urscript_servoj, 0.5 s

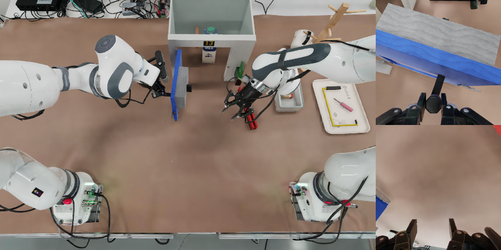R joints -18 16 50 -139 48 137 20, 315 -156 111, -39 57 -72, -54 -78 -32, 49. L joints -31 -5 -13 -141 -28 153 55, 381 140 211, 9 -36 -93, -97 -24 0, 23. Camera -89 21 1043, 35 1 -94, 0 -100 -1
servoj([-0.3069, 0.2807, 0.8653, -2.4278, 0.8440, 2.3854, 0.3561]) # right
rq_move(109) # right
servoj([-0.5423, -0.0865, -0.2265, -2.4635, -0.4845, 2.6689, 0.9650]) # left
rq_move(187) # left

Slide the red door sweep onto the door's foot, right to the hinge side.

servoj([-0.2241, 0.0447, 0.8014, -2.5134, 0.2629, 2.4734, 0.3953]) # right
rq_move(108) # right
rq_move(255) # left
